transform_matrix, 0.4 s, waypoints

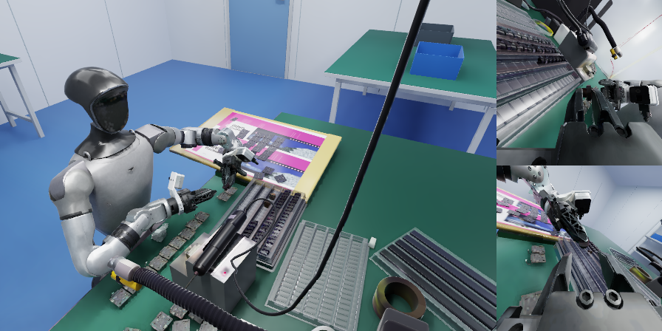R 202 133 142, 48 88 -2, 78 -42 46, 39. L 229 187 143, 38 -91 -17, -60 -39 70, 12. Camera 641 -440 729, -39 72 -57, 88 47 0
right matrix: -0.392 0.783 0.483 0.202 0.237 -0.422 0.875 0.133 0.889 0.457 -0.020 0.142; gripper: 0.039
left matrix: 0.701 -0.602 0.382 0.229 0.162 -0.387 -0.908 0.187 0.694 0.699 -0.174 0.143; gripper: 0.012

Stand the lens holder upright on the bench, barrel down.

right matrix: -0.390 0.787 0.478 0.224 0.236 -0.417 0.878 0.170 0.890 0.456 -0.023 0.142; gripper: 0.038
left matrix: 0.695 -0.606 0.387 0.229 0.161 -0.393 -0.905 0.188 0.701 0.691 -0.176 0.144; gripper: 0.001
